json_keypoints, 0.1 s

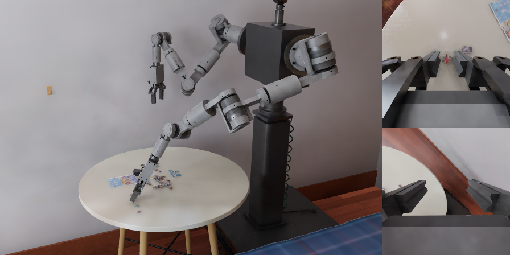R 395 -487 250, 0 -1 -100, -70 -71 1, 74. L 676 125 24, 41 -20 -89, -43 -90 0, 27. Camera 980 1678 908, -32 -88 -34, -94 34 0
{"right": {"points": [395.0, -486.2, 369.8, 427.7, -453.6, 249.5, 361.7, -520.8, 250.2]}, "left": {"points": [626.5, 148.6, 130.6, 666.1, 103.9, 23.9, 686.1, 146.4, 23.9]}}

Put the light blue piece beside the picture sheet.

{"right": {"points": [395.9, -478.1, 364.4, 429.8, -445.7, 244.3, 365.4, -514.4, 244.5]}, "left": {"points": [625.4, 150.0, 136.0, 665.1, 105.6, 29.3, 684.7, 147.2, 29.1]}}
